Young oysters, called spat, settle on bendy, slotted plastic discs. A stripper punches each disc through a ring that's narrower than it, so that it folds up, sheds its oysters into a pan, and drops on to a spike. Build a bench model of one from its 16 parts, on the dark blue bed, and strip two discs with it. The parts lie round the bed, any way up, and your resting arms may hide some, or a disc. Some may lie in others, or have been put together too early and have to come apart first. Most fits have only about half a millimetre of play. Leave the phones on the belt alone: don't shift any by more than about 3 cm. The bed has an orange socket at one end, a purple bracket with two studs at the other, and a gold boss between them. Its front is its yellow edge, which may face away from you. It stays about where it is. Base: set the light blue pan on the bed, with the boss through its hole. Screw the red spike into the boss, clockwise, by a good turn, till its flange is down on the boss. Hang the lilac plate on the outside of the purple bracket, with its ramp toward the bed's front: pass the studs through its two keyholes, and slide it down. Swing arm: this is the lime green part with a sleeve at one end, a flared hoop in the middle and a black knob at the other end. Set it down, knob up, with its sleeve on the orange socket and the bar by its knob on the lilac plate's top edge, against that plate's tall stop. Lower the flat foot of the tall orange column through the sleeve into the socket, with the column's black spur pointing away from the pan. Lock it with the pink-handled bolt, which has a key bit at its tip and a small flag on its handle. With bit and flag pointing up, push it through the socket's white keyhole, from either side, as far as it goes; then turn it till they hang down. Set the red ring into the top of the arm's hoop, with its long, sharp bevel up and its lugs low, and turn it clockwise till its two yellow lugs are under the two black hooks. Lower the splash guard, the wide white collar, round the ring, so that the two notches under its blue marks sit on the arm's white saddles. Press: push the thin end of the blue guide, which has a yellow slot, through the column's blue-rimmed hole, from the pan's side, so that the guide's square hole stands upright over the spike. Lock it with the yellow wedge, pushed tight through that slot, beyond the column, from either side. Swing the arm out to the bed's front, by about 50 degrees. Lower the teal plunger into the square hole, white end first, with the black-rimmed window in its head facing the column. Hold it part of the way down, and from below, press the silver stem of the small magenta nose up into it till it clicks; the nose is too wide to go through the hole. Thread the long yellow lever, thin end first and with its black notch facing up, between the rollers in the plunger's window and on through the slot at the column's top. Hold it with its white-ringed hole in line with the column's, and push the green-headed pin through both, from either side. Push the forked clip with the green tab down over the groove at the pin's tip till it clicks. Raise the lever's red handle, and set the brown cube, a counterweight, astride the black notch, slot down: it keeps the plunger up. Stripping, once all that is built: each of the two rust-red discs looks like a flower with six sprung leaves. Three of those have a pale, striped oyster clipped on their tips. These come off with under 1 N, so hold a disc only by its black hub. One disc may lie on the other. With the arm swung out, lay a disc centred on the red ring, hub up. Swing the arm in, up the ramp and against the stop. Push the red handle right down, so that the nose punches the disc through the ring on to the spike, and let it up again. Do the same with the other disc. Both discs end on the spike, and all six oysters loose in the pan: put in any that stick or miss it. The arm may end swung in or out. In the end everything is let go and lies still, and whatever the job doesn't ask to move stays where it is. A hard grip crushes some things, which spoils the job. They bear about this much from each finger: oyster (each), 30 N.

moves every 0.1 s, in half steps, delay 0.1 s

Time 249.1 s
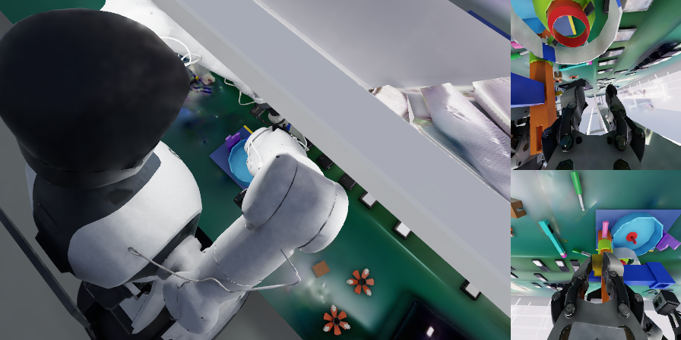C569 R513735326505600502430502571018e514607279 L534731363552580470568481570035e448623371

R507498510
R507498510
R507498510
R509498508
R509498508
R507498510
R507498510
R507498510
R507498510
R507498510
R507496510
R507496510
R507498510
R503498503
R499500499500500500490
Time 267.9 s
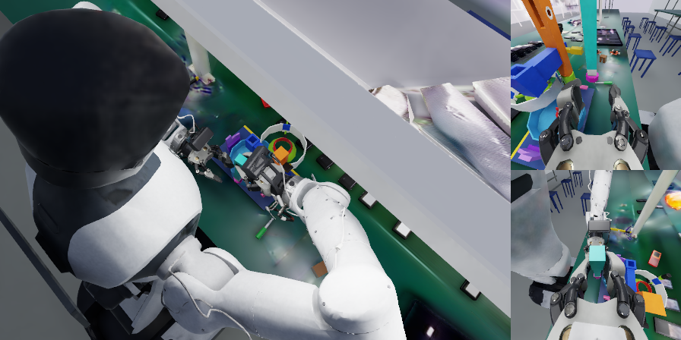C569 R490701330421528555557500582023e538625241 L482736334581511442442499418047e391673411

Re519560444
Re519568441
Re516574439
Re514580442
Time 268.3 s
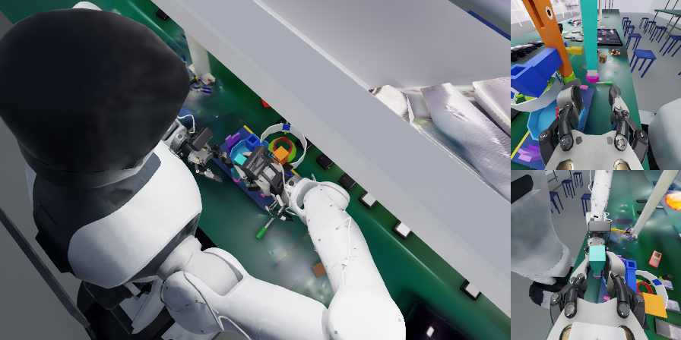C569 R489701331421528555557501582023e541635233 L482736334581511442442499418047e391673411

Re509584443
R504500498e507586446
R507500498e503572456
R507500498
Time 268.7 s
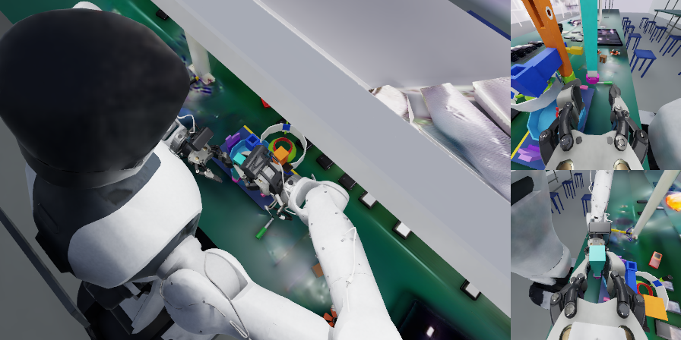C569 R489700331421527555557501582023e543645227 L482736334581511442442499418047e391673411

R507502498
R506502497
R503502497
hold
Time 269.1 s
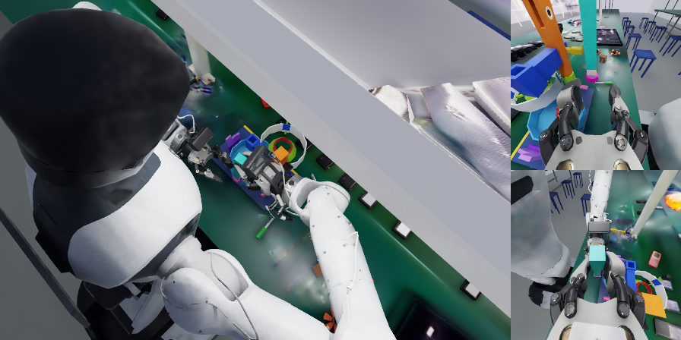C569 R490700331421528555557500582023e543648224 L482736334581511442442499418047e391673411

hold
hold
hold
hold
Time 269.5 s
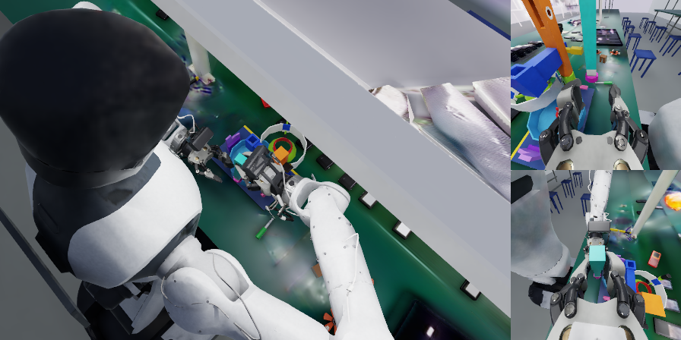C569 R490701331421528555557500582023e543649224 L482736334581511442442499418047e392673411

hold
L517500494
L528500491499502499500
L527498489
L520502491
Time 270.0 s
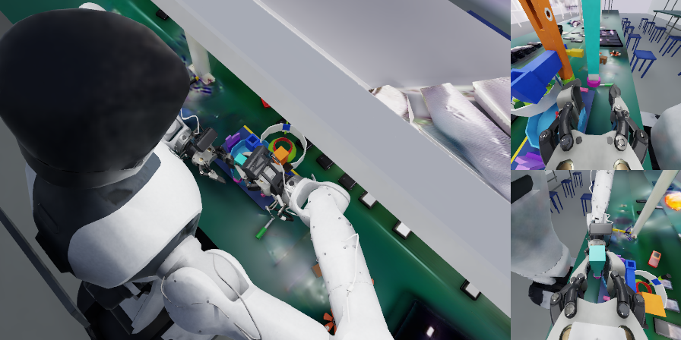C569 R490701331421528555557500582023e542650224 L486736333581510442442499419047e395674411

L517502491
L515502492501500499500
L511500494
L508502494
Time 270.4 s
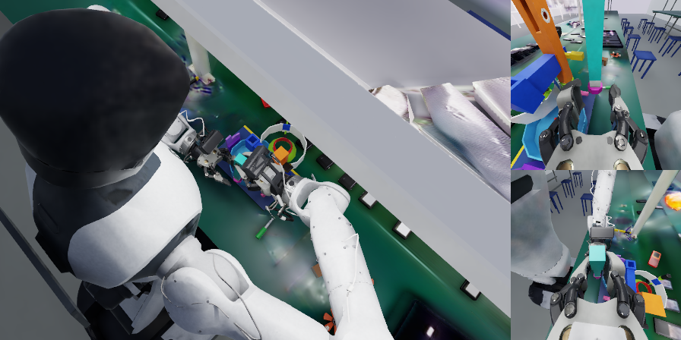C569 R490701331421528555557500582023e542650224 L489736331580510441441499419047e398675410

L508502494
L508502494
L510502495
L507502496
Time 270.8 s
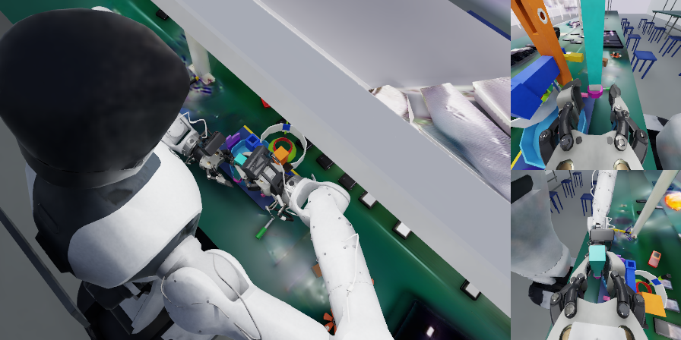C569 R490701331421528555557500582023e542650224 L491736330580510441441499419047e400676410

hold
hold
hold
hold
L500500500500500500460
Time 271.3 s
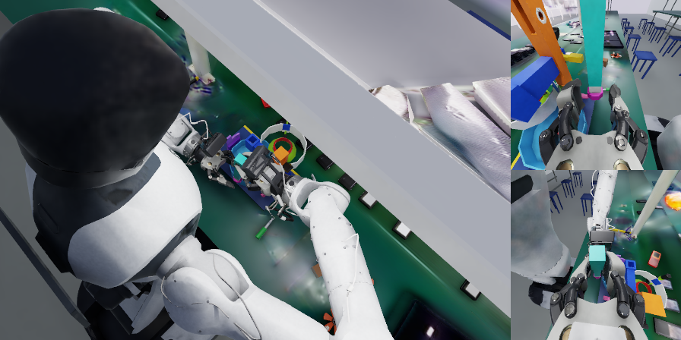C569 R490701331421528555557500582023e542650224 L491737330581510441441499419047e400676410

L500500500500500500460
L500500500500500500467
L500500500500500500474
L500500500500500500474
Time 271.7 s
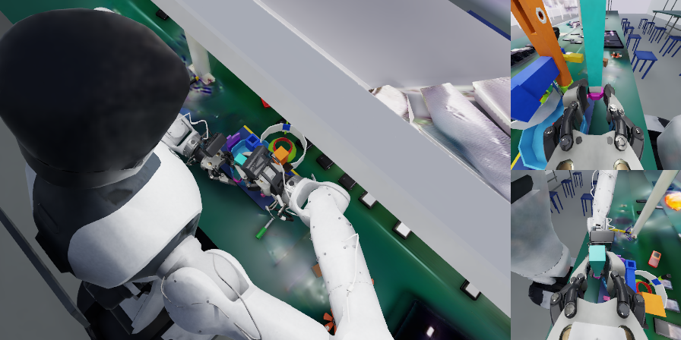C569 R490701331421528555557500582023e542650224 L491737330581510441441499419027e400676410

L500500500500500500474
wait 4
R500500500500500500540
R500500500500500500540
R500500500500500500540
R500500500500500500533
R500500500500500500519
